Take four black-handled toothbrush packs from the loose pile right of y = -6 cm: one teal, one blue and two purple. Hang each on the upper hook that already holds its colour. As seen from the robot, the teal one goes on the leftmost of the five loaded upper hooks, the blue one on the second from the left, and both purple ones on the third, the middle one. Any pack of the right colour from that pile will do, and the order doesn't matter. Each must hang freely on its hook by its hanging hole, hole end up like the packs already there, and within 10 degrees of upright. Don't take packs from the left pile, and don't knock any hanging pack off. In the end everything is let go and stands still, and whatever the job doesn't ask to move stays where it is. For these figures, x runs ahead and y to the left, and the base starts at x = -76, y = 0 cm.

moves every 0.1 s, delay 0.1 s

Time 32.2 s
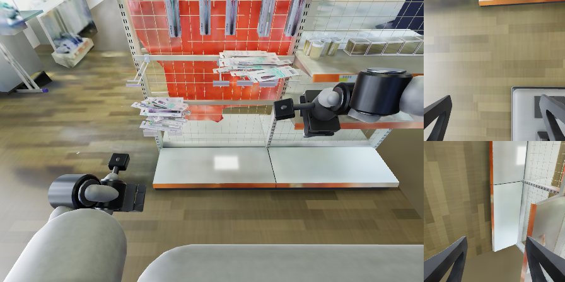C547 R564599355501590543501457590059e613528269 L438640325493589544600508499089e439605230

L500498499
hold
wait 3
B505500501
B510501501
B514501500
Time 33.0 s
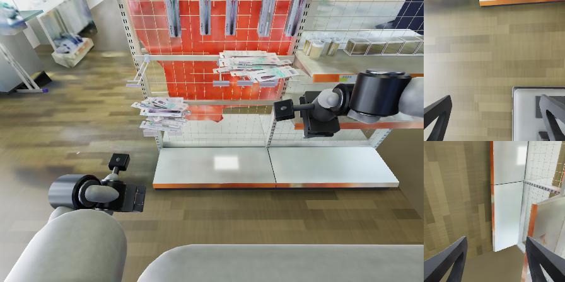C547 R564599355501590543502457590059e613528269 L438640325493589544600509498089e439605230

B518502500
B519502500
B519503500
B519503500
B519503500
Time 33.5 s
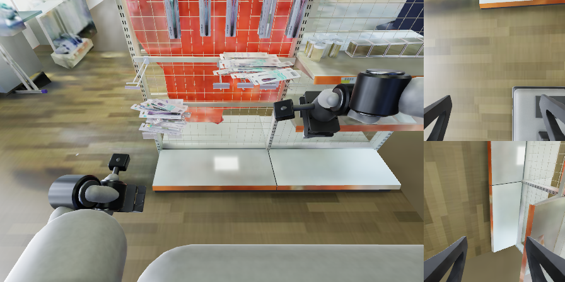C546 R564594360501590543501457590059e614522275 L438634328492589544600509499089e441599233

B519503500
B519503500
B519503500
B519503500
B520503500
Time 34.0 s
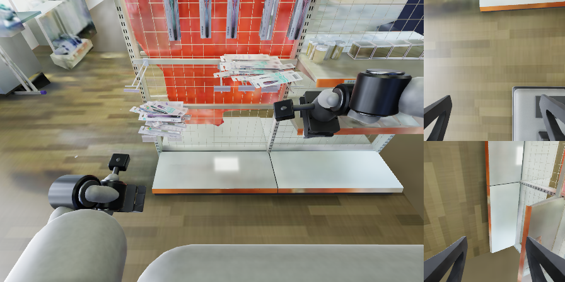C546 R563598357500590543500457590059e613527272 L437639325492589544600509500089e440603229

B520503500
B520503500
B519503500
B519503500
B519503500
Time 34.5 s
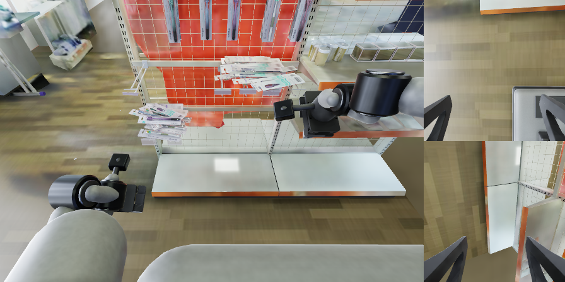C546 R563597358501590543501457590059e612526273 L437638327492589544600509499089e439603232

B519503500
B519503500
B519503500
B519503500
B519503500
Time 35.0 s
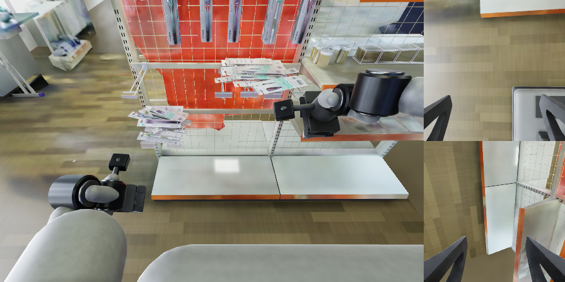C546 R560600360501590543501457590059e610529275 L434641329492589544600509499089e437605234

B519503500
B519503500
B519503500
B519503500
B519503500
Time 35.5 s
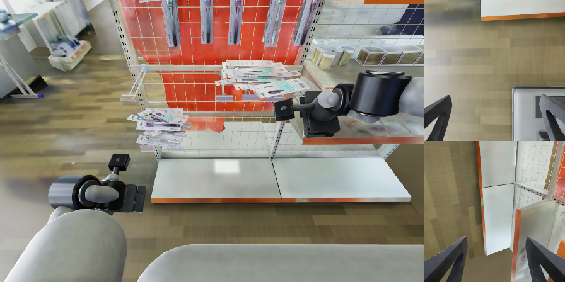C546 R560593360501590543500457590059e610522274 L435634328492589544600509500089e437599232

B519503500
B520504500
B520504500
B520504500
B519503500
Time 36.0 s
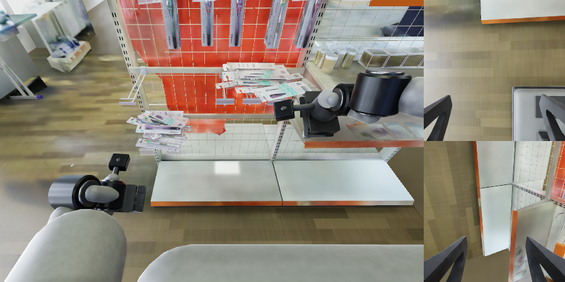C546 R567596357501590543500457590059e617525271 L442637325492589544600509499089e445601230

B519503500
B519503500
B519503500
B519503500
B519503500
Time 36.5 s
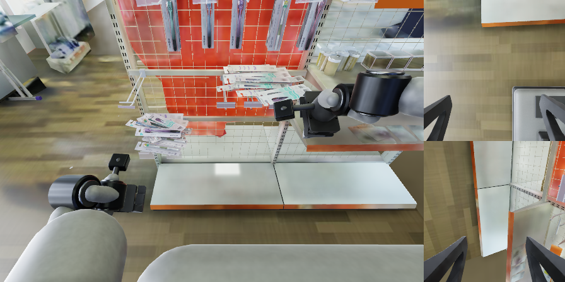C547 R562595355501590543501457590059e612524270 L437636324492589544600509499089e439600229

B519503500
B519503500
B519503500
B519503500
B519503500
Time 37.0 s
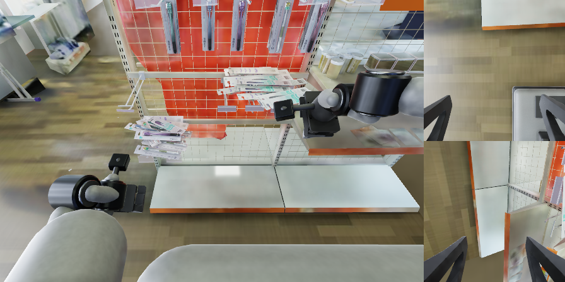C545 R565594357500590543500457590059e615522272 L439635325492589544600509500089e442599230

B520503500
B520503500
B520503500
B519503500
B519503500
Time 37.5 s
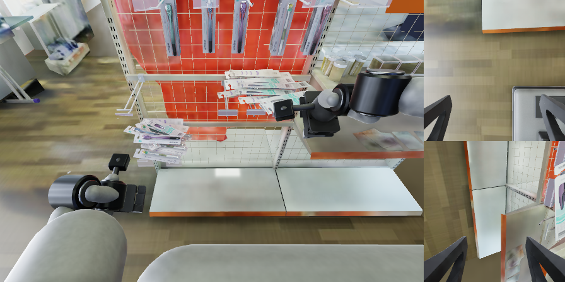C546 R562598357500590543500457590059e612526271 L437639325492589544600509500089e440603229

B519503500
B519503500
B519503500
B519503500
B519503500
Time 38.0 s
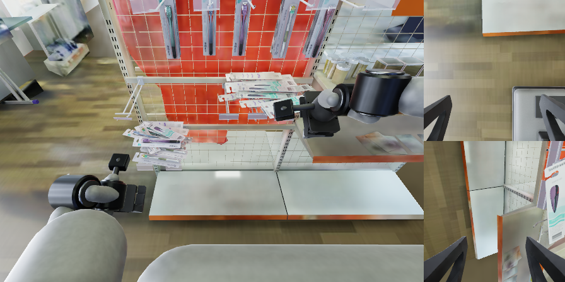C546 R565598360501590543501457590059e615527274 L439639328492589544600509499089e442604233

B519503500
B519503500
B519503500
B519504500
B519504500
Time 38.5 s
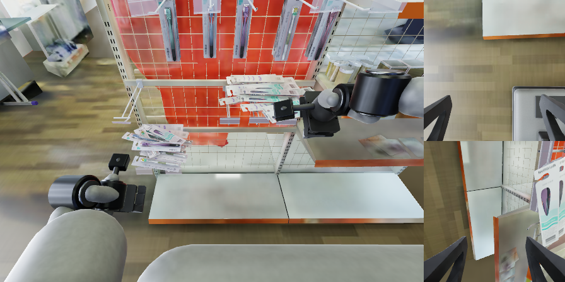C546 R564594361500590543500457590059e614523276 L438635329492589544600509500089e441599234

B520503500
B520503500
B520503500
B519503500
B519503500
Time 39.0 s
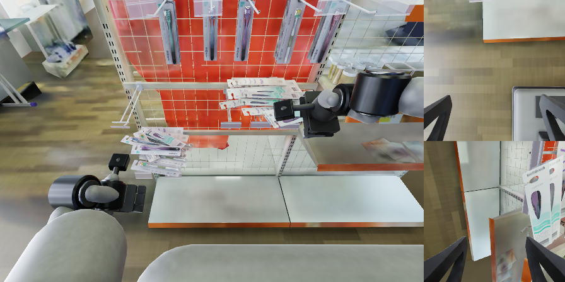C546 R564598358501590543501457590059e614527273 L438639327492589544600509499089e441603232

B519503500
B519503500
B519503500
B519503500
B519503500
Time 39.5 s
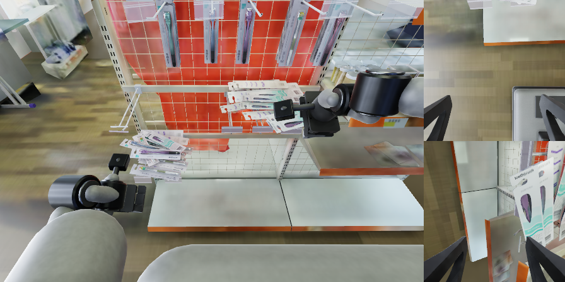C546 R562595359500590543500457590059e612524274 L437636327492589544600509500089e440600232

B519503500
B519503500
B519503500
B519503501
B519503500
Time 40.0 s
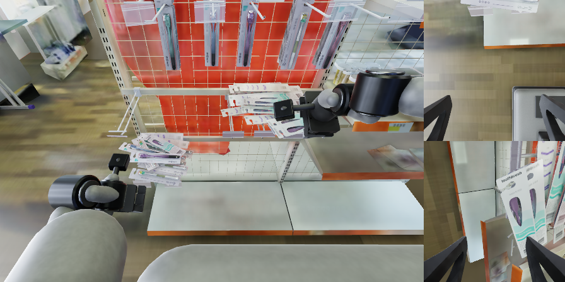C546 R564596358501590543501457590059e613525273 L438637326492589544600509499089e441602231

B520503500
B520503500
B520504500
B519504500
B519504500
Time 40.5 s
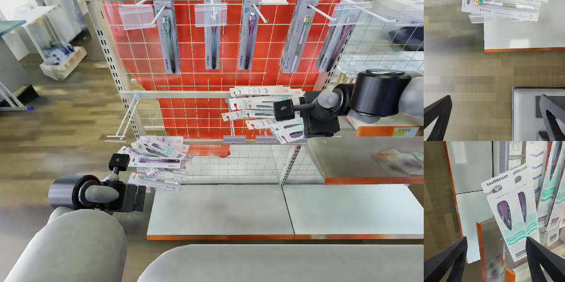C546 R564599355500590543500457590059e614528270 L438640323492589544600509500089e441605228

B519503500
B519503500
B519503500
B519503500
B519503500
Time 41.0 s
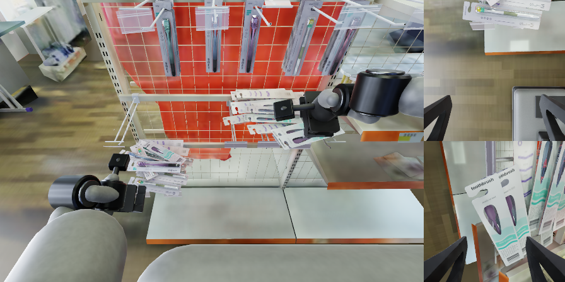C546 R567598358501590543500457590059e617527273 L441639326492589544600509500089e444603231

B519503500
B519503500
B519503500
B520503500
B520503500
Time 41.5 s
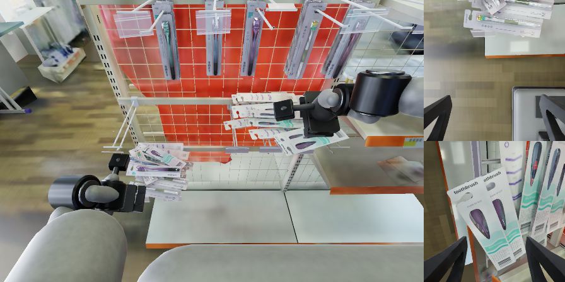C546 R569595358501590543501457590059e619524272 L443636326492589544600509499089e446600231

B520503500
B519503500
B519503500
B519503500
B514503500
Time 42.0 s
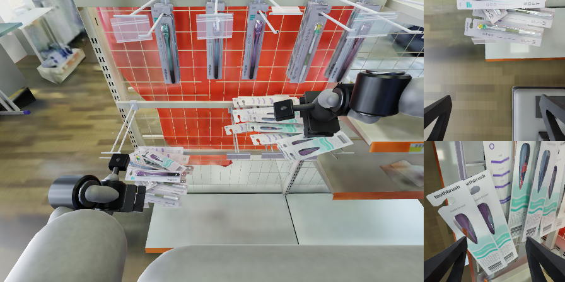C546 R565597354501590543501457590059e615525268 L439637322492589544600509499089e442602226

B509502500
B505502500
hold
hold
hold
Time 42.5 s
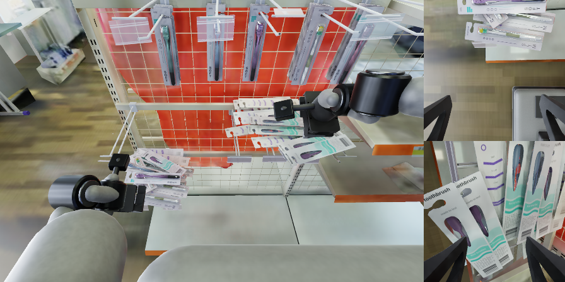C546 R564595358500590543500457590059e614525275 L439636325492589544600509500089e442601230

hold
R496507512496500500500
R493515524491501500500
R491512523493500501500
R487509524493499501500
R487513527490500501500
R491508526493501500500
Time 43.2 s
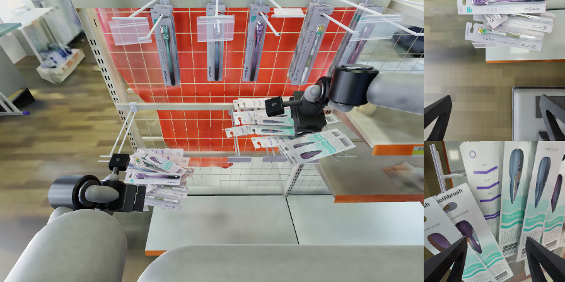C546 R563604369502596528503472596059e608531285 L439636325492589544600509500089e442601230

R485506525492499501500
R487509527489500501500
R491505527492501501500
R487503521492499501500
R489502518491499500500
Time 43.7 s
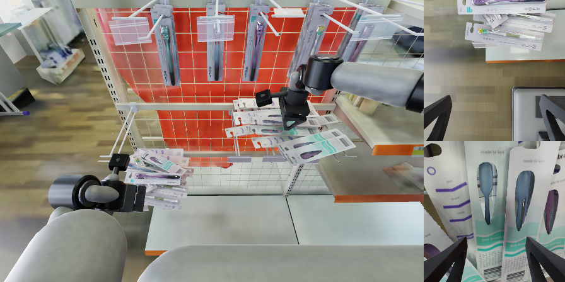C546 R559609379501599514505486599059e597536296 L439636325492589544600509500089e442601230

R492501518492500500500
R491499515493500501500
R494498510496500501500
R496498507496500500500
R497499507495500500500
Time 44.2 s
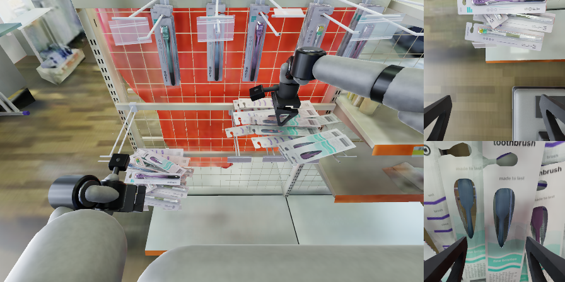C546 R557612385501600500506500600059e586539303 L439636325492589544600509500089e442601230

R497499508495500500500
R496499508495500501500
R496499508494500501500
R496499507494500500500e473493510
R495498504497499500500e482492506
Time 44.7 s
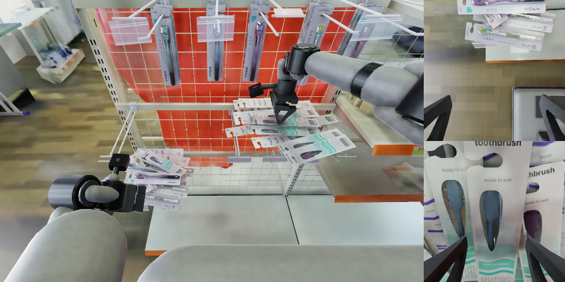C546 R557614389500600490508510599059e578540307 L439636325492589544600509500089e442601230

R494495502
R497494501
R499497500
R498497500
R499497500
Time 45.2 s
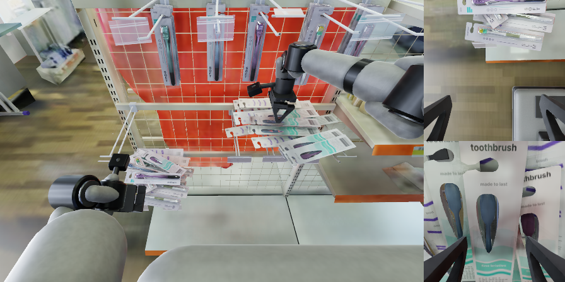C546 R556613389500599490507510599059e574538308 L439636325492589544600509500089e442601230

R499497500
R499497500
hold
hold
hold
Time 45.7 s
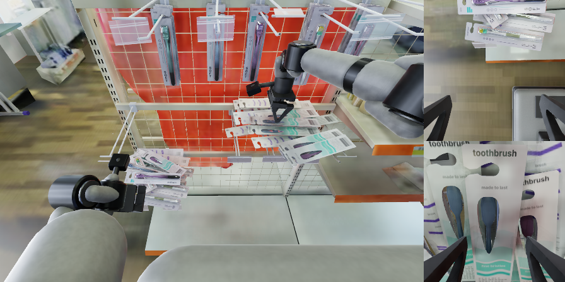C546 R555613389500600490506510599059e574538308 L439636325492589544600509500089e442601230

hold
R502504499499501500500
R504508499
R506510499498502500500
R503508499
R500507499
R499507499e492497502
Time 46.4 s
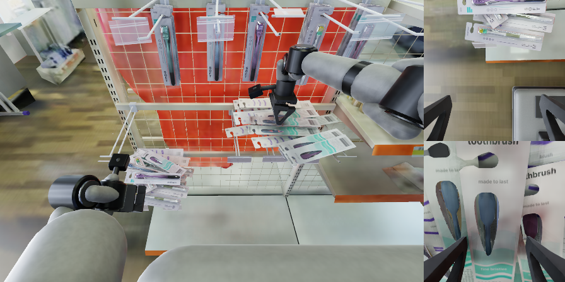C546 R557615389500599488507512599059e573539309 L439636325492589544600509500089e442601230

R501506499e492495502
R501505499
R499503502
R500504501
R501502500
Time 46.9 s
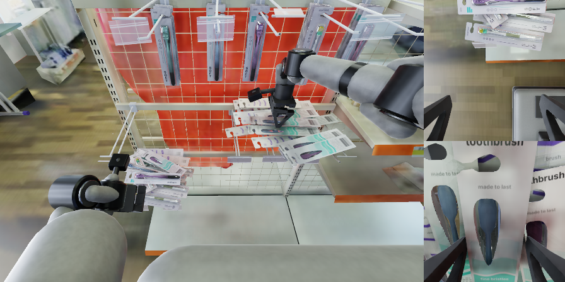C546 R557618388500599488507512599059e571539309 L439636325492589544600509500089e442601230

R501502500
hold
R501501500
R501502500
hold
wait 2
